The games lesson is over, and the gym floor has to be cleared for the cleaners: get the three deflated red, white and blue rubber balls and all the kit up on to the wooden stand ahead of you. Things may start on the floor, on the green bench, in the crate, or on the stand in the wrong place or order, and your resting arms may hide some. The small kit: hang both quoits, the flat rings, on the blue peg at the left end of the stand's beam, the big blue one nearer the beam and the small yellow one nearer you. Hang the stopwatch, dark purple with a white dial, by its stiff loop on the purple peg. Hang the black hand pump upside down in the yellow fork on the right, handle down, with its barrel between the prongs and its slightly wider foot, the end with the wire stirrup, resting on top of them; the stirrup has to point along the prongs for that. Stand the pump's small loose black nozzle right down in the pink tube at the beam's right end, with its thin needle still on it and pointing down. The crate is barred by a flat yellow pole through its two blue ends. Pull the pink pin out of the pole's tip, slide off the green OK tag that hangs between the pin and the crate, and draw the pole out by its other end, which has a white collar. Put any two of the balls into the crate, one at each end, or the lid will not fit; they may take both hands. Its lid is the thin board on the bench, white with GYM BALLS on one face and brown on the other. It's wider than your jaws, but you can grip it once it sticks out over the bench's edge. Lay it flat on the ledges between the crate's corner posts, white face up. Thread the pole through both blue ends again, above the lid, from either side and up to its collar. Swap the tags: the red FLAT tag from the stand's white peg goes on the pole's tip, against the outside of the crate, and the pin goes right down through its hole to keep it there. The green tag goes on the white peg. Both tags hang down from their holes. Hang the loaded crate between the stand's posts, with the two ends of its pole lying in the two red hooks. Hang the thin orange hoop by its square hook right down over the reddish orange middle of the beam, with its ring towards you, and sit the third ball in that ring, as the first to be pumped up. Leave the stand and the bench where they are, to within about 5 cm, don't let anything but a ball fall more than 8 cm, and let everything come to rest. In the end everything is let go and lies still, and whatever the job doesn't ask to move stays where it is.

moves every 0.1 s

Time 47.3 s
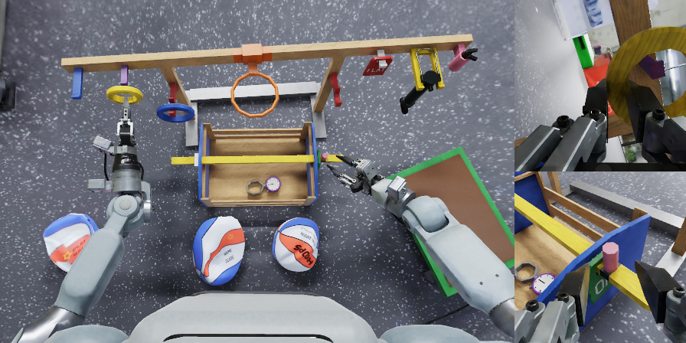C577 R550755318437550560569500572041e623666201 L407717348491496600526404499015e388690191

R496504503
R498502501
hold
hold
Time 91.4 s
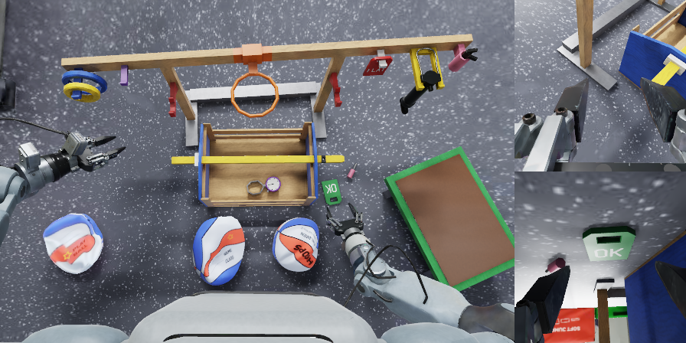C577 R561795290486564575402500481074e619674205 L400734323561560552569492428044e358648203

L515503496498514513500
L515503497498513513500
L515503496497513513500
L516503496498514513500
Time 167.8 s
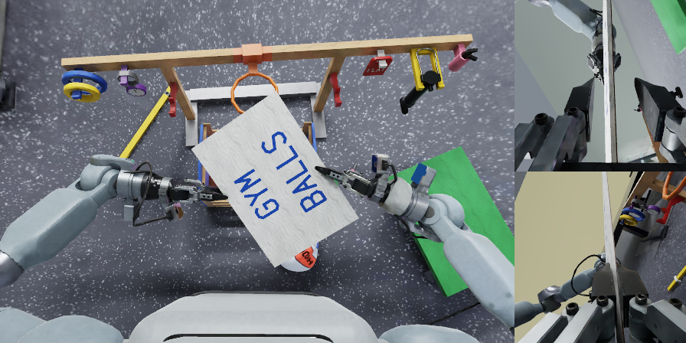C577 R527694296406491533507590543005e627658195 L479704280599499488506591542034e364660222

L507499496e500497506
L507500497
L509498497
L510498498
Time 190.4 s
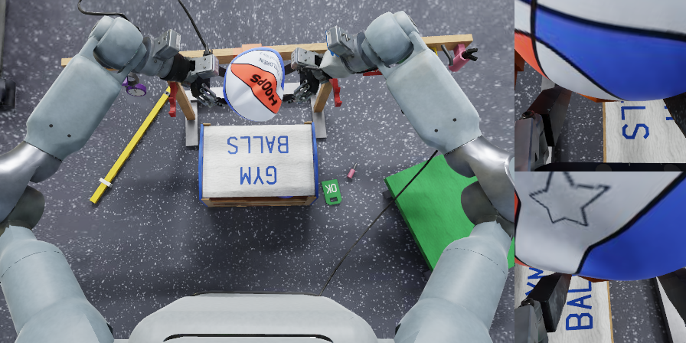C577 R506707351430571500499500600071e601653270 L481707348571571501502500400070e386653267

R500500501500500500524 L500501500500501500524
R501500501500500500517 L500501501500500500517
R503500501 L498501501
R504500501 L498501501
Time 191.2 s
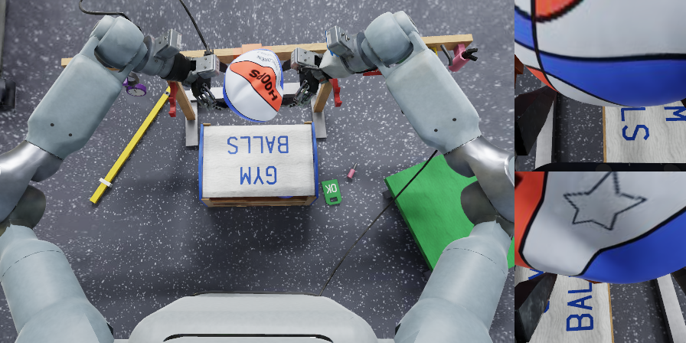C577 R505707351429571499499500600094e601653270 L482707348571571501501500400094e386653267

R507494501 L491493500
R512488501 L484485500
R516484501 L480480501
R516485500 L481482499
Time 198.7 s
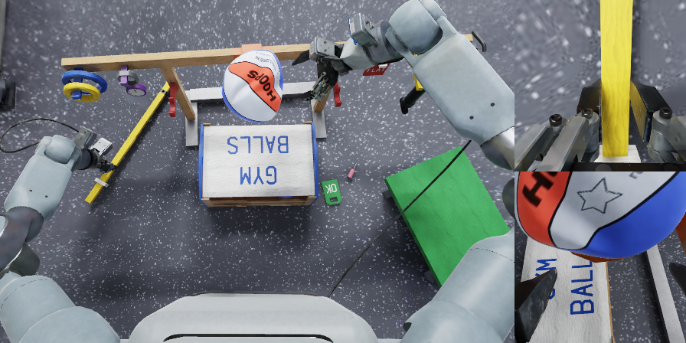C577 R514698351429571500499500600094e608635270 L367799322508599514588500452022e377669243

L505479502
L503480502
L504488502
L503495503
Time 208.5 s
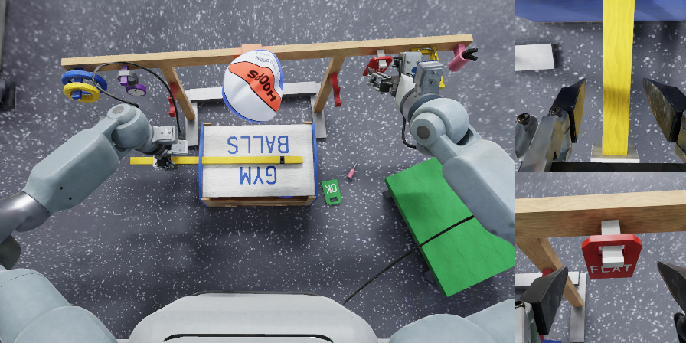C577 R576705366493564577600500509077e628650231 L433767319517599500503500400052e374659248

L501499500500500500509
hold
hold
hold
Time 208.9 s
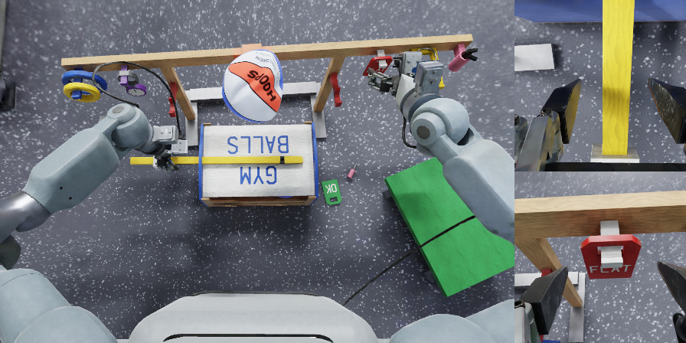C577 R577705366494564577600500509077e628649231 L433767319517599500503500400057e374659248

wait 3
L490500501
L479500501
L468501500
L467502499
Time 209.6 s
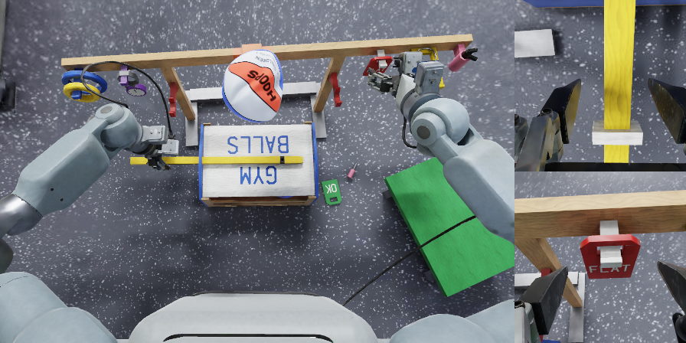C577 R577705366494564577600500509077e628649231 L425767319517599501502501400057e371657246

Re502492502 L478502499
Re502490503 L482501499
L482500499
L479501499
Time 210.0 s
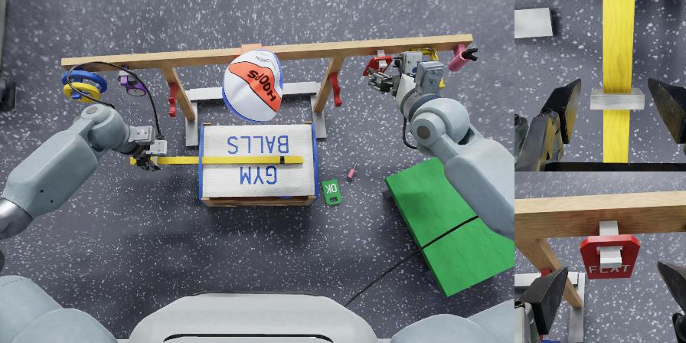C577 R577705366494564577600500509077e628647231 L419767319517599501502501400057e370656244

L484501499
L491501499
L492501499
Re502491503 L492501499
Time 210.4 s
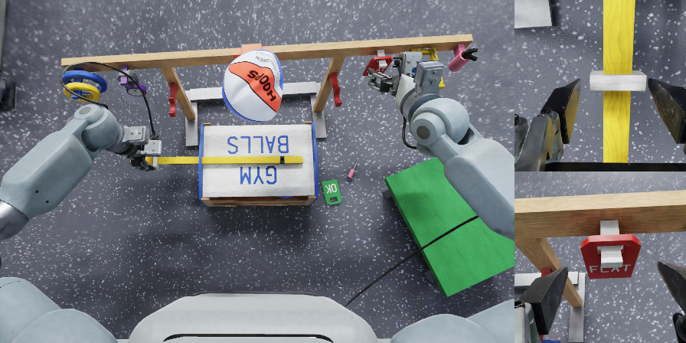C577 R576705366493564577600500509077e628647232 L414767319517599501502501400057e369655243

Re502490503 L490501499
L490500499
L490500499
L490501499
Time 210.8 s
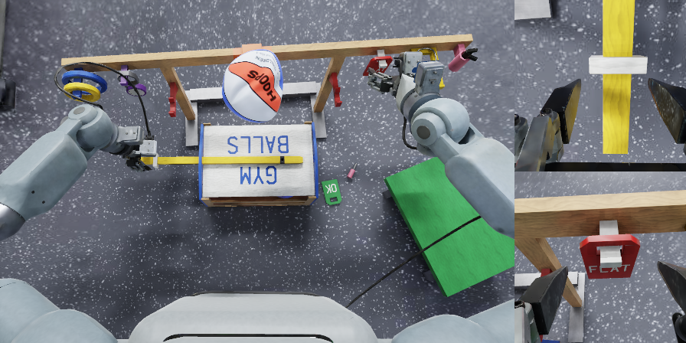C577 R577705366494564577600500509077e629645232 L411767318517599501502501400057e368654242

L494501499
L497501499
L498500499499500500460
L498500499499500500460
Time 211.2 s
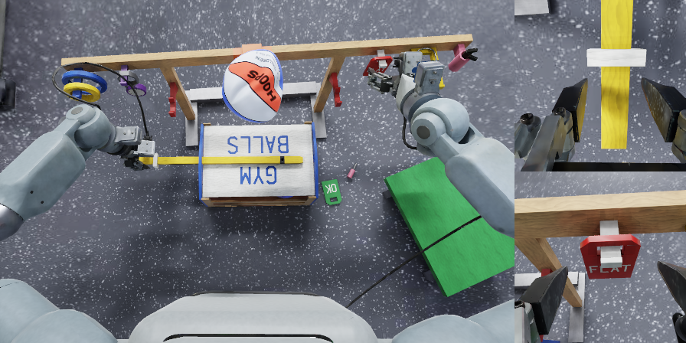C577 R577705366494564577600500509077e629645232 L410767318517599500503500400036e368654242

L499500500500500500463
L500500500500500500482
L500500500500500500488
L500500500500500500488
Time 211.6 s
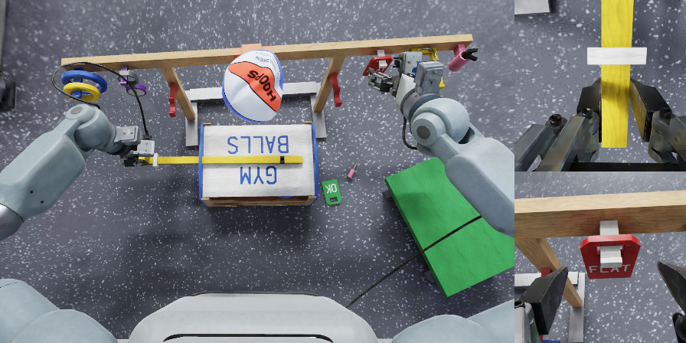C577 R577705366494564577600500509077e629644232 L410767318517599500503500400022e368654242

L500500500500500500488
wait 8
L509500500
L517500500
L522500500
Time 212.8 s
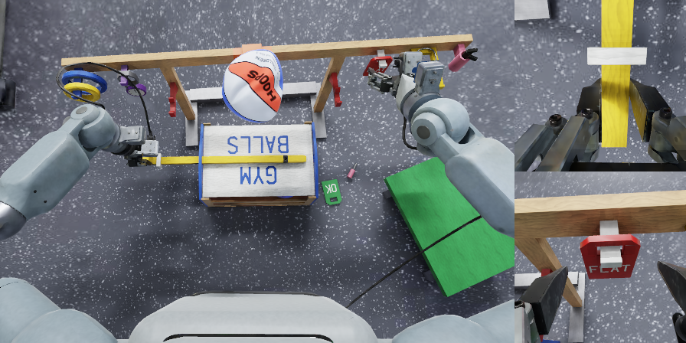C577 R577705366494564577600500509077e629644232 L413767318517599500503500400022e369655243

L520500501
L516499501
L516499501
L516499501
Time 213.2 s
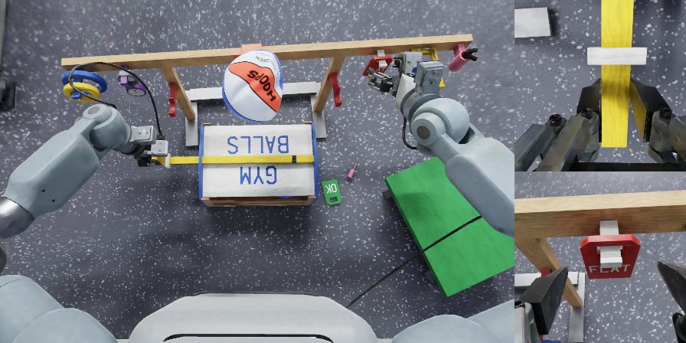C577 R577705366494564577600500509077e629644232 L420767318517599500503500400022e370656244

L516499501
L520499501
L524500501
L528499501
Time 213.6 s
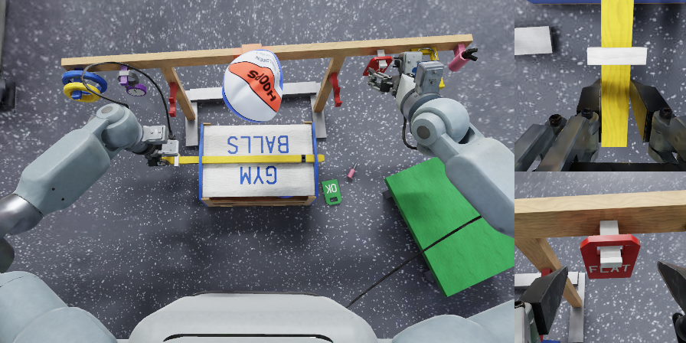C577 R577705366494564577600500509077e629644232 L427767318516599500503500400022e372658247

L527499501
L520499501
L515499501
L514499501
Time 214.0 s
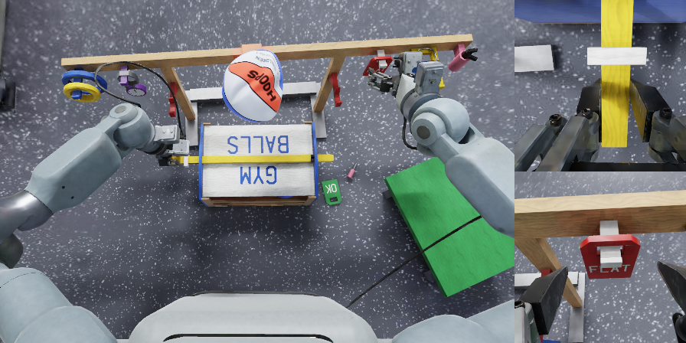C577 R577705366494564577600500509077e629644232 L435767319516599500503500400022e375660249

L517499501
L510499501
L507499501e503506499
L507500501e503506499
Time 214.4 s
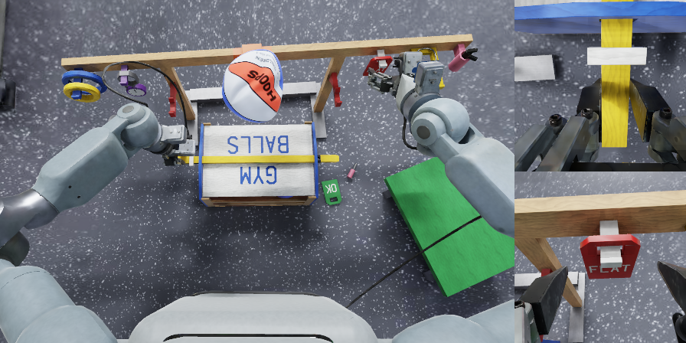C577 R577705366494564577600500509077e629644232 L438767319516599500503500400022e376661250

L510500500
L507499500
L507499500
L508499501
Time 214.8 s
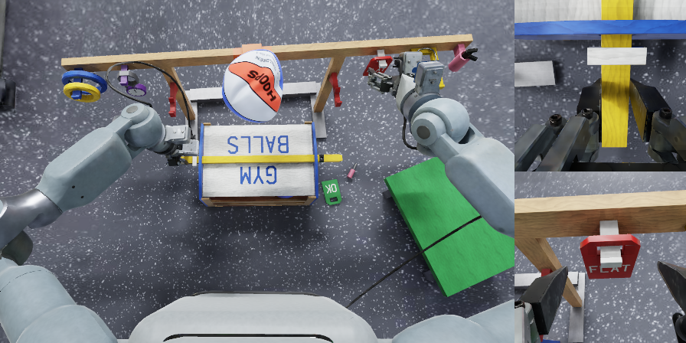C577 R577705366494564577600500509077e629644232 L441767319517599500503500400022e377662250

L509500501
L506499501
L502499500
hold
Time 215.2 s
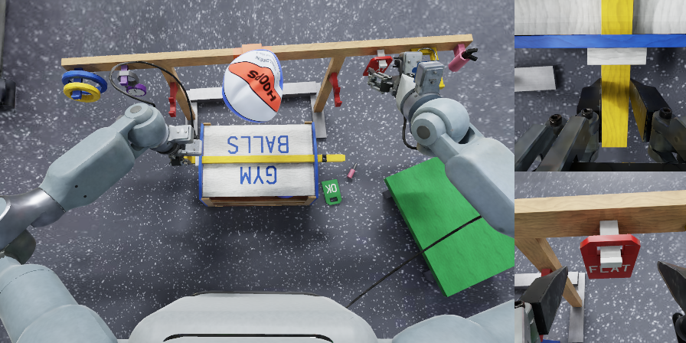C577 R577705366494564577600500509077e629645233 L442767319517599500503500400022e378663251

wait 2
R499504506
R499509511
R499512514500501501500
R501512514
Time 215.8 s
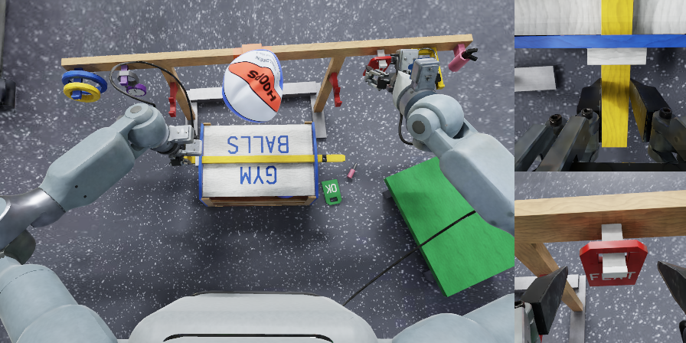C577 R576709370493564577600501508077e627647235 L442767319517599500503500400022e378663251

R501507508500501500466
R501502503500501500466
R500500501500500500476
R500500501500500500489
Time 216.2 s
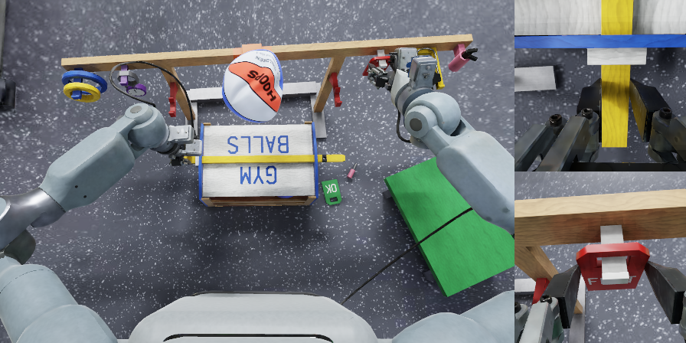C577 R576710372494564577600501508056e626648237 L442767319517599500503500400022e378663251

R500500501500500499489
R500500500500500499489
R500497498
R501493497
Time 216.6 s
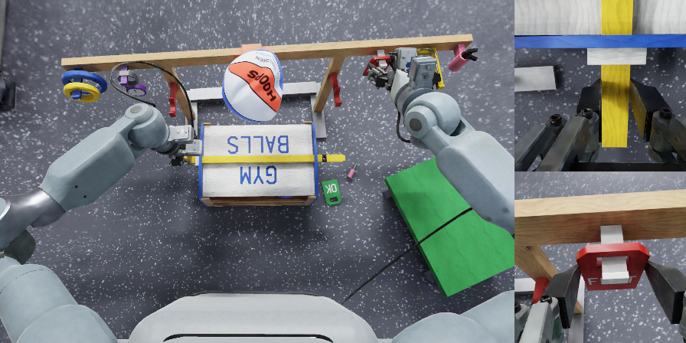C577 R576709371494564576600500508056e627648236 L442767319517599500503500400022e378663251

R501494492
R501496488e506488492
R500499485e506487490
R500500485
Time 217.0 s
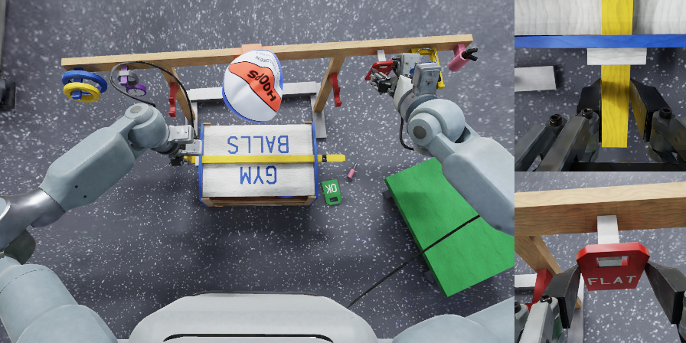C577 R577708367494564577600500508056e629644233 L442767319517599500503500400022e378663251

R499499488
R499500491
R499501492
R500501492
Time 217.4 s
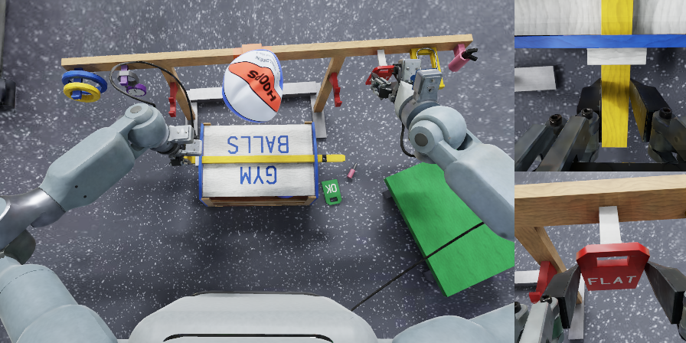C577 R577708364494564577600500508056e630642231 L442767319517599500503500400022e378663251

R500501491
R500501491
R500501492
R500501495
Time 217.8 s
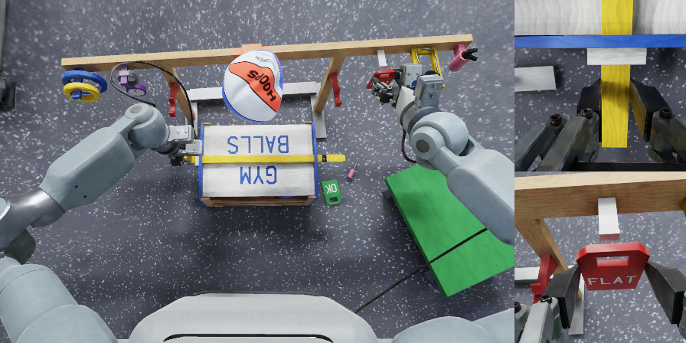C577 R577708360494564577600500508056e631641229 L443767319517599500503500400022e378663251

R499501498
hold
hold
R500503492500493500490
R500506484500487499490
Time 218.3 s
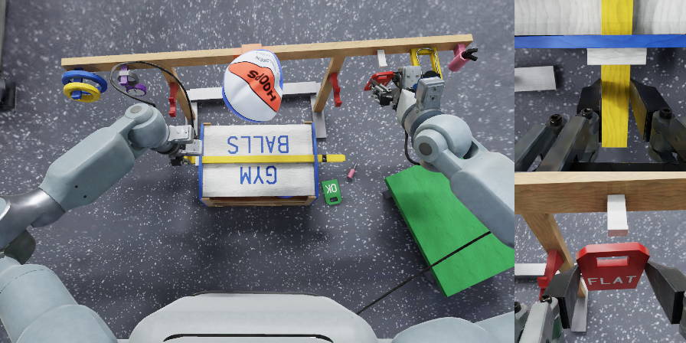C577 R576708358488563576599500515056e632639226 L443767319517599500503500400022e378663251

R506509478500484498490
R504510476500482498490
R508511477499482497490
R506512479499482497490
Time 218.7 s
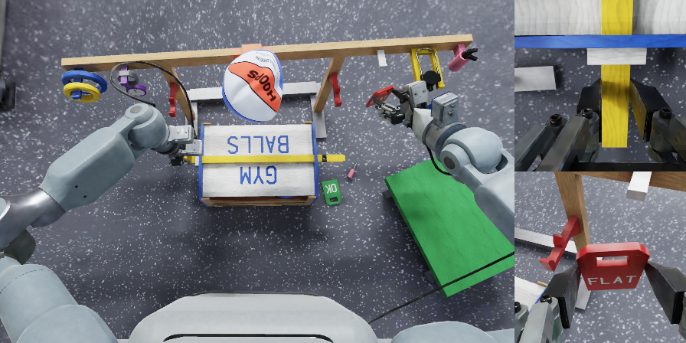C577 R576711349469564571591497542056e634633218 L443767319517599500503500400022e378663251

R506513482499482498490
R507516484499482498490
R508517486499482497490
R508518487498482497490
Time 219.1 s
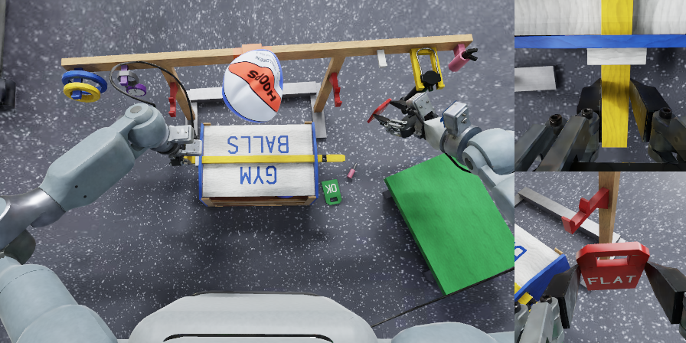C577 R577716343455566560577495564056e634631217 L443767319517599500503500400022e378663251

R505518489498482498490
R506519491499482498490
R503525489499482499490
R501530489499483500490
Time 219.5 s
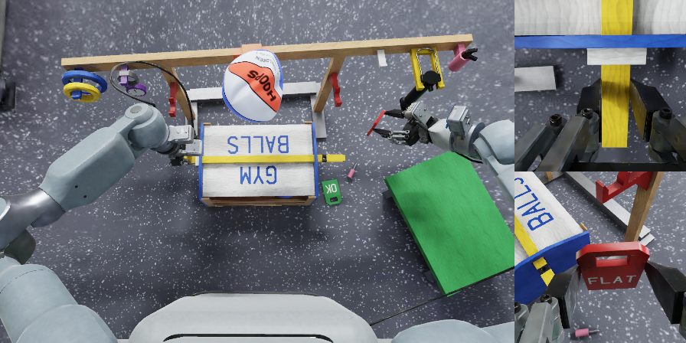C577 R576726336439568542553495585056e633637223 L443767319517599500503500400022e378663251

R499533489499485500490
R498534489499486500490
R496535489498487501490e490527518
R496536490498489501490e488528518
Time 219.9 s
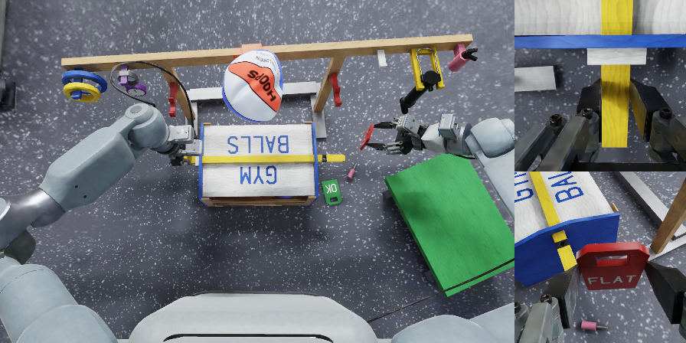C577 R573740331431567526533497594056e629646231 L443767319517599500503500400022e378663251

R495534492499490501490
R495534491499489501490
R495535490499489502490
R496535490499490501490
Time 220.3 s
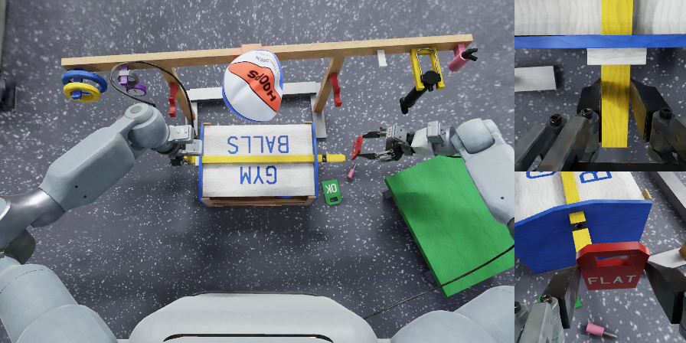C577 R569753327426566513516498599056e622655240 L443767319517599500503500400022e378663251

R500523494499494500490
R500518496499495500490
R499518496499494500490
R497519495499494501490
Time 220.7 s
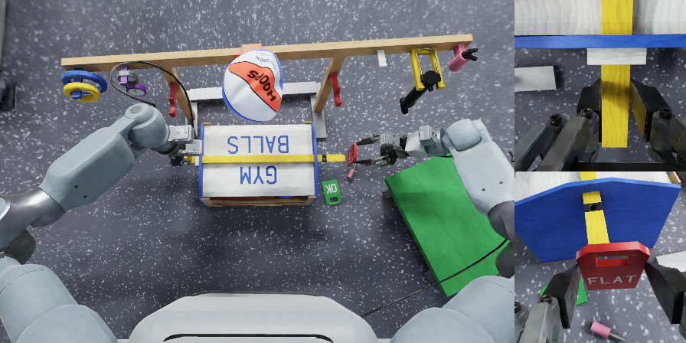C577 R568761324424565505506500600056e617661245 L443767319517599500503500400022e378663251

R499514497500496501490
R501512498500498500490
R500510497500497500490
R499509496499497500490
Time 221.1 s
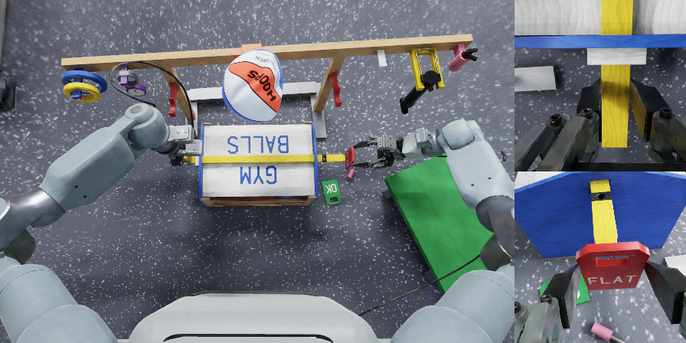C577 R567765323423564501501500600056e613665249 L443767319517599500503500400022e378663251

R499508498499498500490
R500507499500498500490
R499507499500498500490
R500506499
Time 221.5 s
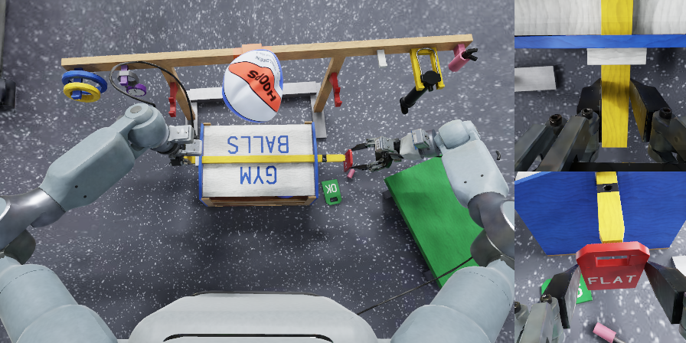C577 R566768322423564499498500600056e610667251 L443767319517599500503500400022e378663251

R500503500
hold
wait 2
R497500500
R493500501
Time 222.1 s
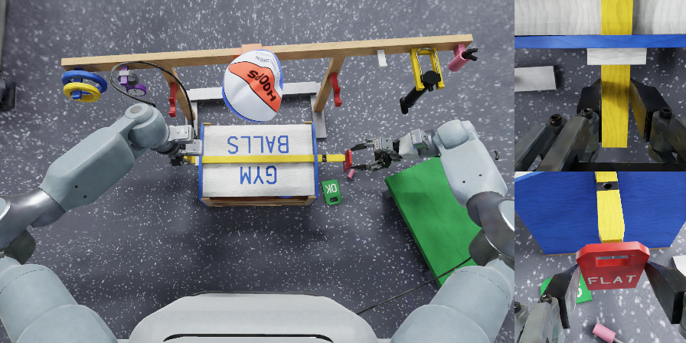C577 R566768322423564499498500600056e610667251 L443767319517599500503500400022e378663251

R490499501
R490499500
R490500500
R491500499
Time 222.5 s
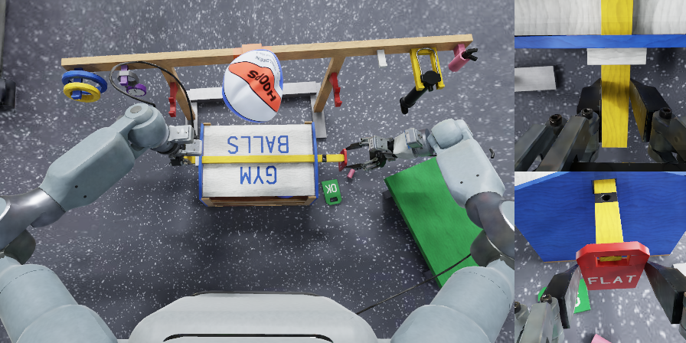C577 R562768323423564499498500600056e610667251 L443767319517599500503500400022e378663251

R493500499
R494500499
R494501499
R494501499
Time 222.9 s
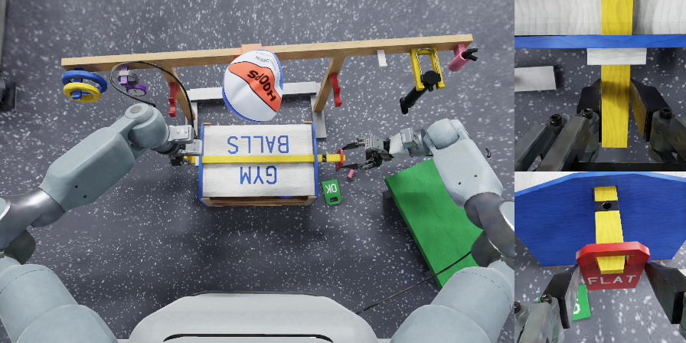C577 R559768323423564499498500600056e610667251 L443767319517599500503500400022e378663251

R496500499
hold
hold
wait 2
R491501499
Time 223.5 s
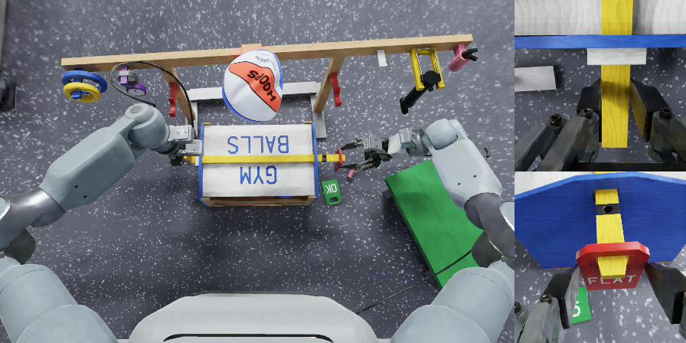C577 R558768322423564499499500600056e611667250 L443767319517599500503500400022e378663251

R482501499
R475500499
R476499499
R484499499
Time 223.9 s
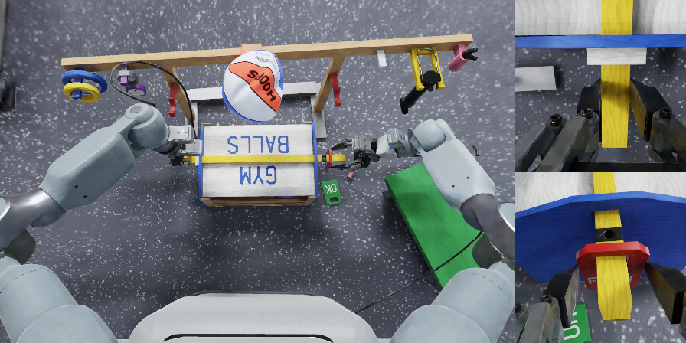C577 R550768322423564499499500600056e611667250 L443767319517599500503500400022e378663251

R487499498
R488500499
R487500499
R489500500
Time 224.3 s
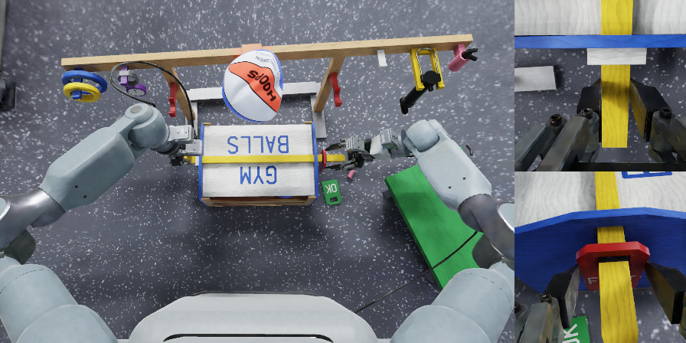C577 R546768322423564499499500600056e611667250 L443767319517599500503500400022e378663251

R492500500
R493500499
R493501499
R491501499
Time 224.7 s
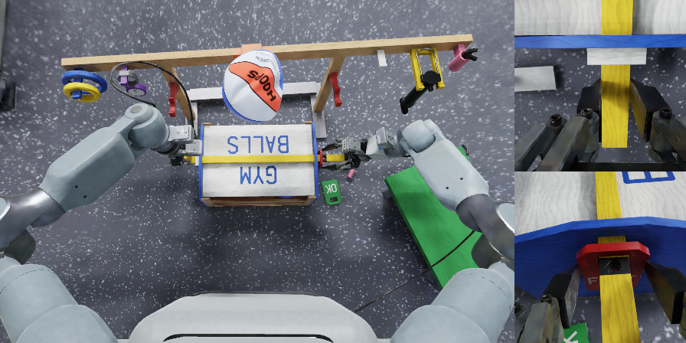C577 R543769322423564499499500600056e611667250 L443767319517599500503500400022e378663251

R491500500
R494500500
R497500500
hold
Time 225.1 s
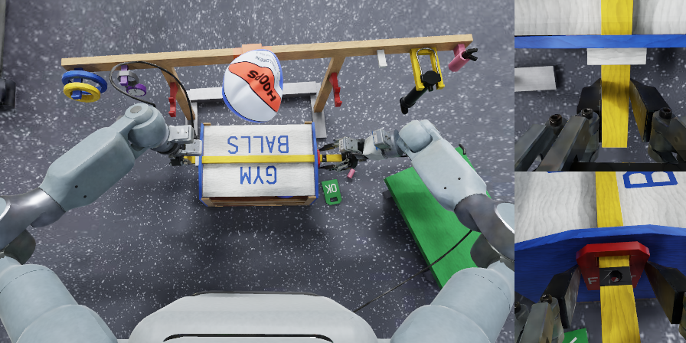C577 R542769322423564499498500600056e610667250 L443767319517599500503500400022e378663251

hold
R498500500
R497500500
R497500500501499500519
R499500500501499500519
R499500500500499501515
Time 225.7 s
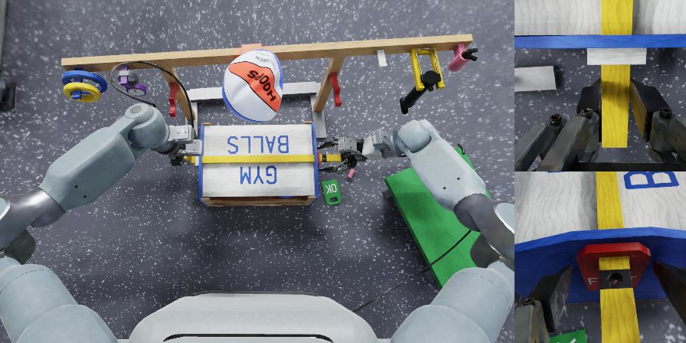C577 R541769322423564498497500600071e610667250 L443767319517599500503500400022e378663251

hold
hold
hold
hold
R510491500
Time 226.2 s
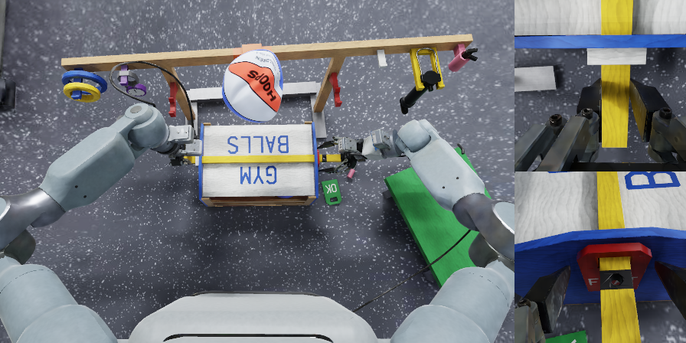C577 R541769322423564498497500600073e610668250 L443767319517599500503500400022e378663251

R519483500
R526479501
R524477501501500499500
R523482493505497496466
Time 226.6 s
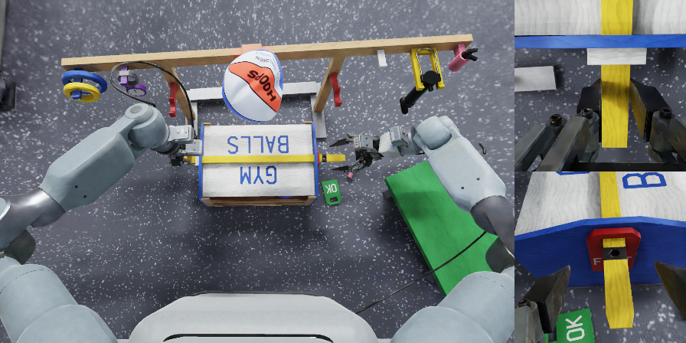C577 R552761321424565498497499600069e616662246 L443767319517599500503500400022e378663251

R521485485509494493467
R518489476511491491476
R514491471511490490493
R511494472511490489500
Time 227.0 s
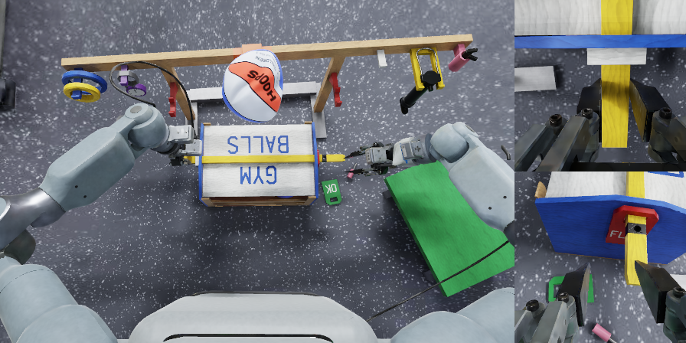C577 R560757314433574502486485598040e624653238 L443767319517599500503500400022e378663251

R509496473510489488500
R505498478509489488500
R504500482509490488500
R501503487509490487500
